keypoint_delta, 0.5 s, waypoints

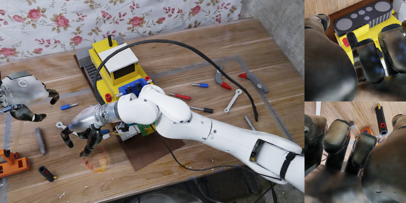R -221 713 313, -45 71 -54, 77 0 -64, 35, tips 50 -131 244, 52 -178 243, 48 -134 149, 70 -130 139, 78 -143 115. L -309 640 410, 7 97 22, 41 -22 88, 33, tips -27 135 240, -27 177 240, -7 147 143, 14 148 139, 24 161 123. Camera 893, 0 83 56, 100 0 0

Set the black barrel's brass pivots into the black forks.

R456534486497499500505499495t500499500i500500500 L504449523521495503520501495
